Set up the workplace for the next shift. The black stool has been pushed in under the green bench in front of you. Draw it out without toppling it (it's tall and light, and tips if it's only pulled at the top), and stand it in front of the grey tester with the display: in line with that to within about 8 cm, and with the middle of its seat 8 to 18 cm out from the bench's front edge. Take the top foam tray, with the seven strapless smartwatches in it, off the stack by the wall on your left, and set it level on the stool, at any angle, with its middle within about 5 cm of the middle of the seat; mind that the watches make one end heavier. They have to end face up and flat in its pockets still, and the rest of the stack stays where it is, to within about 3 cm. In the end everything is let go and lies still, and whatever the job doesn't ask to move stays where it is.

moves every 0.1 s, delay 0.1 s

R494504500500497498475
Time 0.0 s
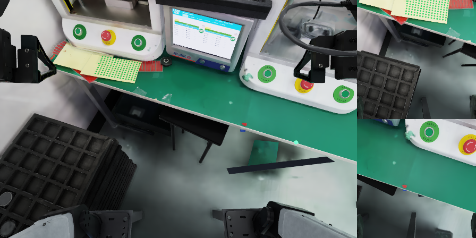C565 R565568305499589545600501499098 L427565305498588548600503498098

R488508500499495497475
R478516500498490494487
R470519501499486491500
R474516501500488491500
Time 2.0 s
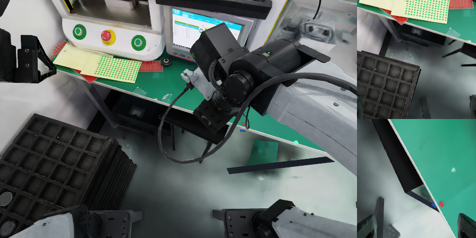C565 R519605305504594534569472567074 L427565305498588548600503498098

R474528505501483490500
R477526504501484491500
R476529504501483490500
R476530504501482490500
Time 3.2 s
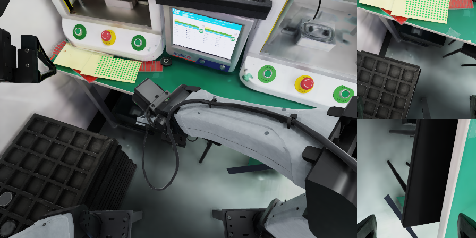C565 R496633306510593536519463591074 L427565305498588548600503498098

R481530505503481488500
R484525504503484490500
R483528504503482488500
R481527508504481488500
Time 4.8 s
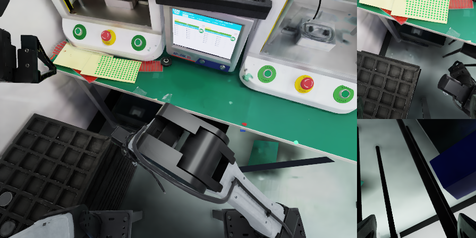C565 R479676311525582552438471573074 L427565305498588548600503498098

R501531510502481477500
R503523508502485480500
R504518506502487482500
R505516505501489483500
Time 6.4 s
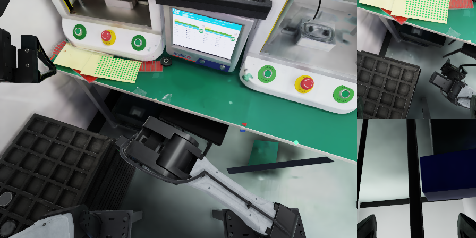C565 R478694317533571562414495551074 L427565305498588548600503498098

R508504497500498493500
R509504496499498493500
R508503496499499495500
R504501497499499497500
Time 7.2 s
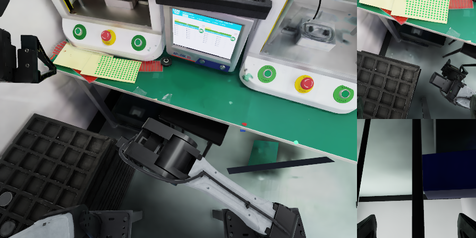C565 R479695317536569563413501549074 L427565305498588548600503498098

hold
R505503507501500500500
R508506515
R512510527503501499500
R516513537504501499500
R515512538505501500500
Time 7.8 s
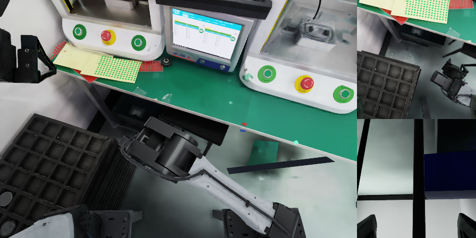C565 R483698320538568563413503548074 L427565305498588548600503498098

R510508537505500501500
R503504534506499502500
R500503533506499502500
R499503528505499502500
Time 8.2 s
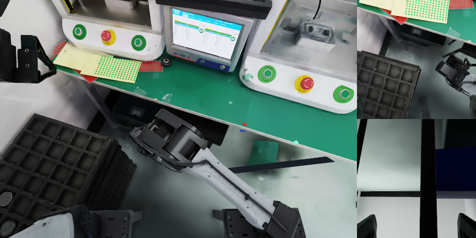C565 R488702329539565565413504549074 L427565305498588548600503498098

R500503525504499502500
R500501519504500502500
R500500517504500502500
R499499516504500502500
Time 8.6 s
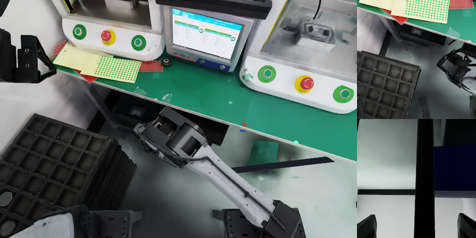C565 R490704333540564566412505548074 L427565305498588548600503498098

R499500517504500503500
R500500518504501503500
R501500519504501503500
R500500517504501502500
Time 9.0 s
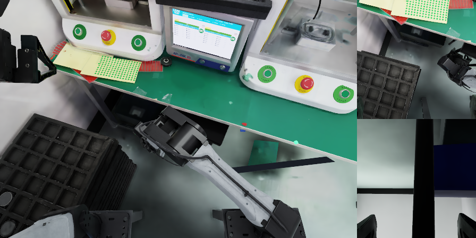C565 R491704335539564566412504548074 L427565305498588548600503498098

R499498514503501502500
R497498511503501503500
R497497510503501503500
R497497509503501503500
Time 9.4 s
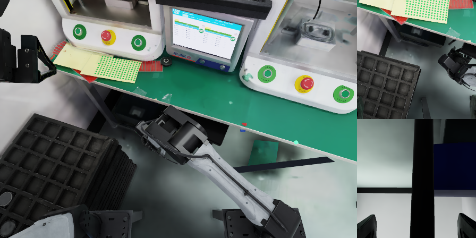C565 R491705336539563567412505548074 L427565305498588548600503498098

R497497509503501503500
R498497508503501503500
R499498506
R500499503
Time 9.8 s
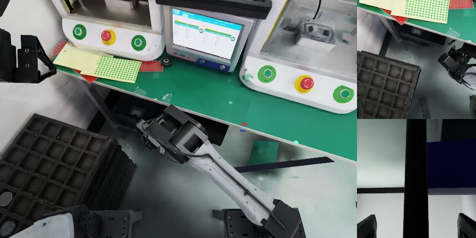C565 R491704338538563568413501549074 L427565305498588548600503498098

hold
hold
hold
hold
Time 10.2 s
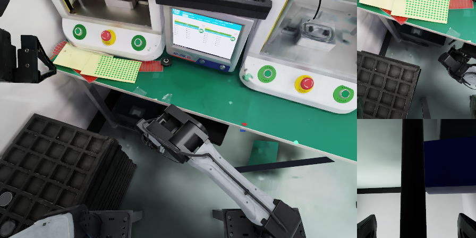C565 R490704339538562568413500549074 L427565305498588548600503498098

R500501499499500499460 L500500500500500500460
R500501499499500499460 L500500500500500500460
R500501499499500499460 L500500500500500500464
R501501498499500499465 L500500500500500500484
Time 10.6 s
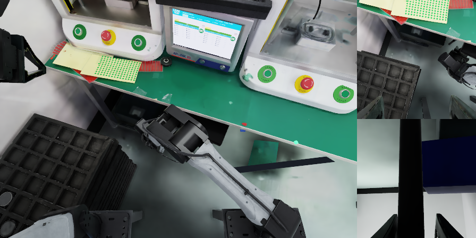C565 R490704339538562568413500549030 L427565305498588548600503498057

R501501498499500500475 L500500500500500500491
R498500500500499501481
R498500500500499501481
R498500500500499501481
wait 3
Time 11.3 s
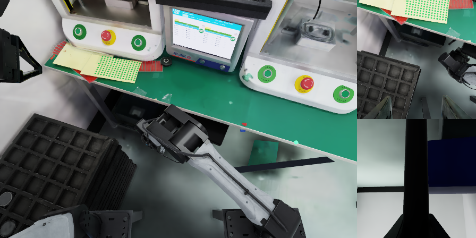C565 R491704339539562568413502549020 L427565305498588548600503498046

hold
R499497500500500500490
R499494500499500499490
R499486500499500496490
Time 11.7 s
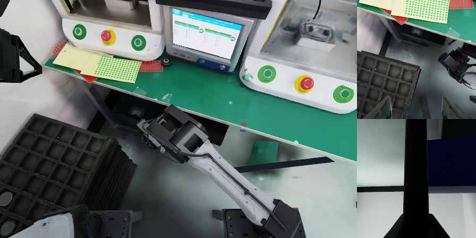C565 R491704339539562568413502549020 L427565305498588548600503498046

R500478500500500493490
R500469500500500491490 L496503499499498500500
R501460501500500488490 L492506497499497499500
R498454496501499486490 L483515494497493498500
R495448492502497485490 L474521491497490497500
R490446487504495485490 L471523489497488496500
R486444486506493486490 L470522489499488496500
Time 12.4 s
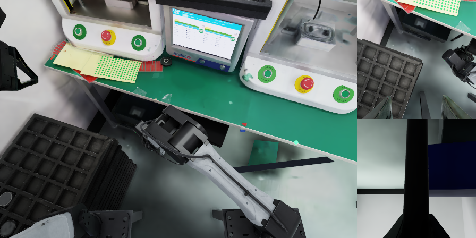C565 R490704335538564567412503548020 L421571302496591542600501508046

R484443490507492486490 L475518491500490497500
R481444489509490488490 L475519492500491497500
R478445489511489489490 L474520492500491497500
R477446491512489490490 L475521491500491497500
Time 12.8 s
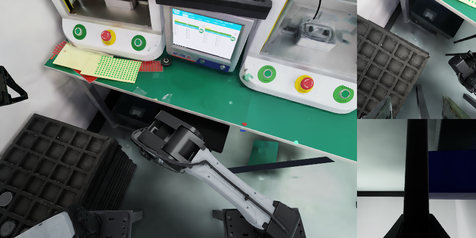C565 R487703324533566567409503541020 L410581297494593536597497525046

R473447491513488492490 L475523490500490497500
R471447491513488494490 L475524490499490497500
R470448492514488496490 L476523491499490498500
R468449492514488498490 L476524491499490498500
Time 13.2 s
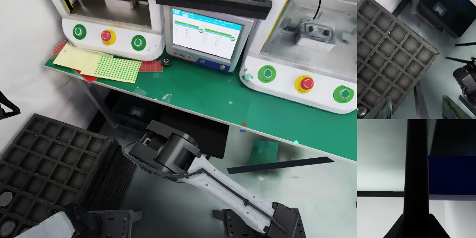C565 R485704316527566570406503533020 L402588293493595532593495536046

R466449491515488500490 L475528490498490497500
R465450493515489501490 L475529490497489497500
R463450492516488504490 L475530489497489497500
R461451491516488506490 L475531488497489497500
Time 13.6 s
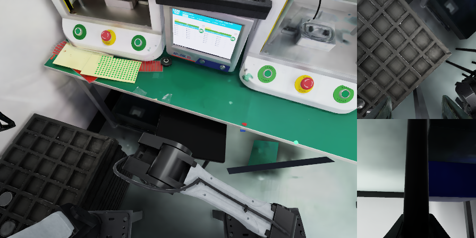C565 R482704306518566572403503522020 L395597288493596527587493548046

R461452491516489507490 L476530487497488497500
R458452491515490509490 L476531486497488497500
R456452490515490512490 L476532485496487498500
R455453490515490513490 L476531484496487498500
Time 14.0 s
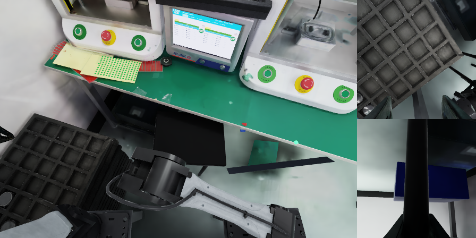C565 R481704295508567574400503508020 L387608283494597521579492560046

R454454488514490515490 L477532483496487498500
R452454487514490518490 L477533482496487498500
R452455487513491519490 L479532482496487498500
R451455486512493521490 L479533481495487497500
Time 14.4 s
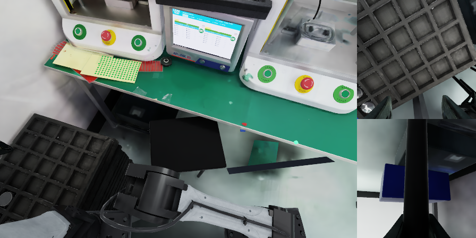C565 R479704286497567574400502493020 L381619277495599516570492571046

R450456486511494522490 L479534480495486497500
R450456487510496523490 L480533481495487498500
R452458490509498522490 L482535479495487498500
R453460493509500521490 L482535479495487498500
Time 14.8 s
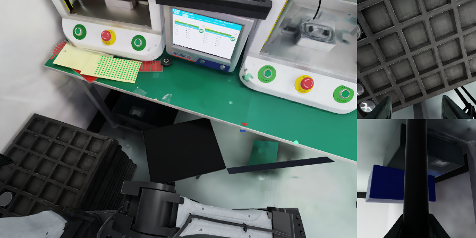C565 R478704278489567573401502483020 L375629271497599511560493580046

R455461495508502521490 L483534479495487497500
R460467500508503518490 L484535478495487497500
R465471504507504516490 L486534478495487497500
R468474506507505514490 L488532479495488498500
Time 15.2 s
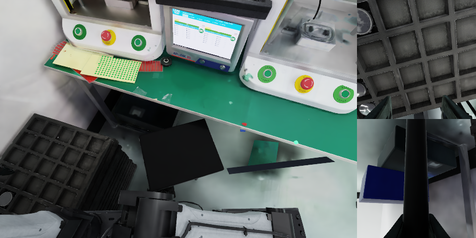C565 R476704275486567573402501480020 L370640265499600506549495587046

R468475507507505513490 L492524484496491498500
R471479507507505511490 L494520486496492498500
R474482507507504510490 L495517488497493498500
R476484507506503508490 L496518487497493498500
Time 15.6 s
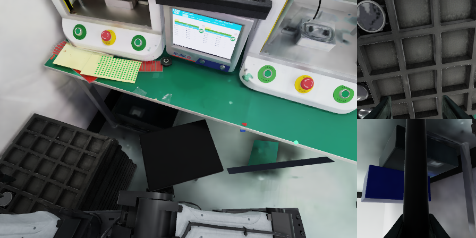C565 R476704275488567573402501482020 L367646262500600504543497590046

R478486507506502507490 L497516488497494498500
R479488508506502506490 L498513489497495498500
R480489508506502506490 L500511491497496498500
R482491507506501505490 L501511491497496497500
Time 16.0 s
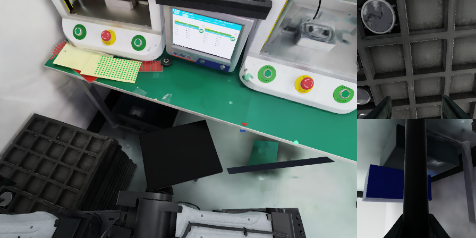C565 R475704275488566574401501483020 L365650259500600502538498592046

R484493507505501504490 L501511491497496497500
R486494507505501503490 L501511491497496497500
R487495507505501503490 L500509492497496498500
R487495505504500503490 L501506494498497498500
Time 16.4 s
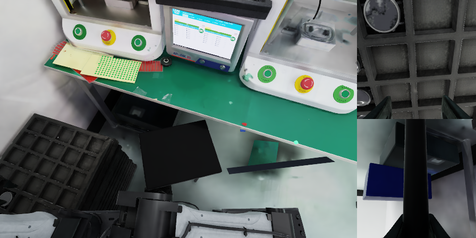C565 R474704276488565575401501484020 L365653258501600501536498593046

R488496505504500503490 L501504495498498498500
R488496504503500502490 L502503495498498498500
R488496504503500502490 L502503495498498498500
R488496504503500502490 L502503496498498498500
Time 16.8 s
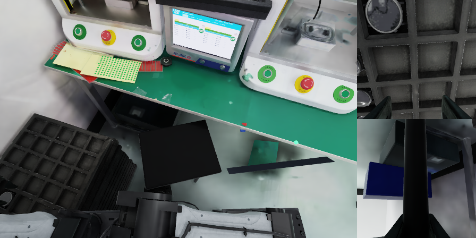C565 R474703276488564576401501484020 L365653257501600501535499594046

R489496504503500502490 L502502496
R489496503503500502490 L501501498
R489496503503500502490
R489496503503500503490
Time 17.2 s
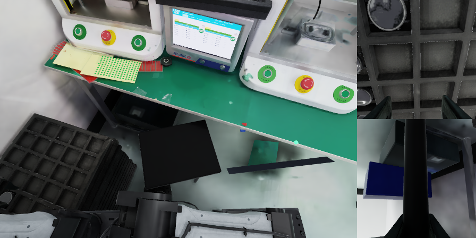C565 R474703276489564576401501484020 L365654256502600500534500594046

R489496504503500502490
R490496504503500502490
R490496504503500502490
R490496504503500502490
R489496504503500502490
R489496503503500502490
R489496503503499502490
R489496504503500502490
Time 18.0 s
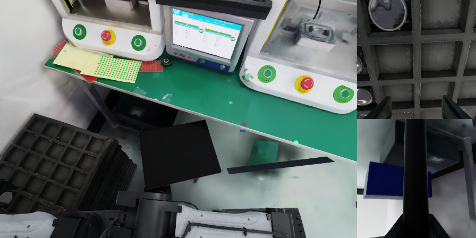C565 R474703276489564576401501485020 L365654256502600499534500594046

R490496504503500502490
R492497503503499502540
R495498502503499501540
R498499502503499501540
R506501501502499499516
R508503497499500498510
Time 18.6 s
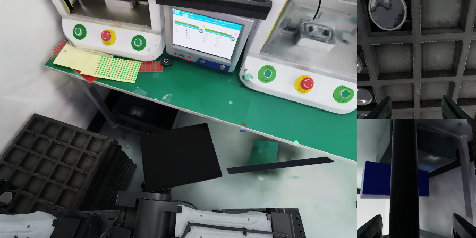C565 R472703276486563576402499483070 L365654256502600499534500594046

R509504494496500497500
R507507486488500496500 L499503500
R506510478482499495500 L499507500
R505510472477499494500 L498517501
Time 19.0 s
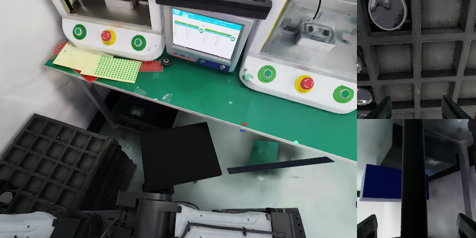C565 R475706274487569571402501481073 L365654256503600499534500594046

R501507468474499495500 L497524502
R505501467474501496500 L496530502
R511497467474502496500 L496533503
R523488471478505497500 L497530502
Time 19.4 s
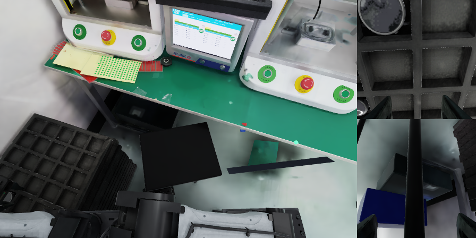C565 R475708267488582556402500479073 L365661256504600499534500594046

R532481474481507497500 L497525502
R532478479484507498500 L497518502501499503500
R529475481486508499500 L498514502501499503500
R528474482487509499500 L500512501
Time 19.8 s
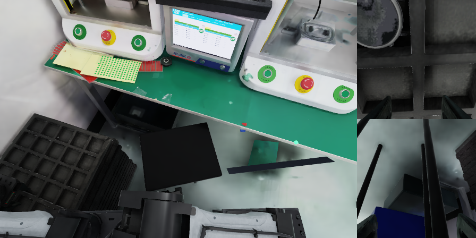C565 R487702259494592539402501482073 L363669257503600499533500594046

R527474484488510500500 L501512500
R526475486489510500500 L502511500
R527479487490509499500 L503509500
R523483488491508498500 L503508500
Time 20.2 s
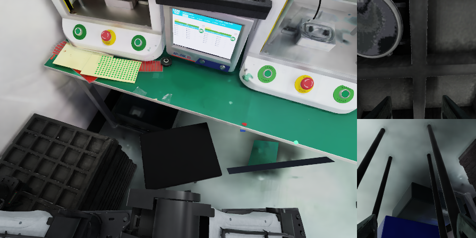C565 R495694255495595531401499488073 L363671257503600499533500594046

R518485490492507499500 L503507500
R515487491493507499500 L504507499
R512490493494506499500 L505506499
R511491494495506499500 L505505500
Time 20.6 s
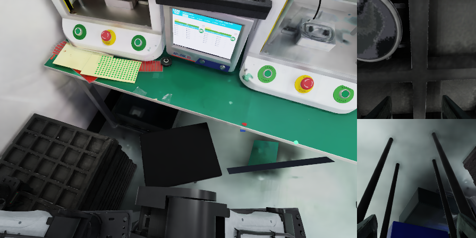C565 R499691253496596527400499491073 L363672257503600499533500594046

R510492495495505499500 L505505500
R510491495496505498500 L505505499
R510491495496505498500 L505505499
R510491494496505498500 L504504500
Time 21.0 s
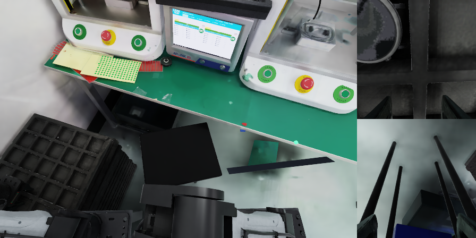C565 R501689252497597524400499493073 L363673257502600499533500594046

R510492495496505498500 L502503500
R509494496497504498500
R507496497497504498500
R505497497498504499500
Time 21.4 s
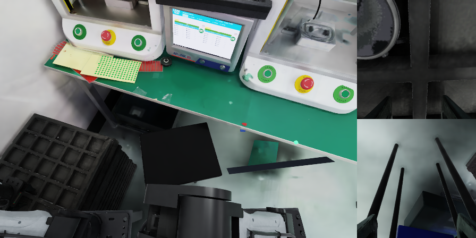C565 R503688252498597523400499494073 L364674257503600499533500594046

R504497497498503499500
R504497497498503499500
R503497498498503499500
R503498498
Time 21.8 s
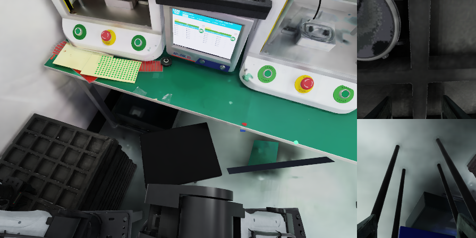C565 R503687251498598521400499496073 L364674257502600499533500594046

R503499499
R502500499
hold
hold
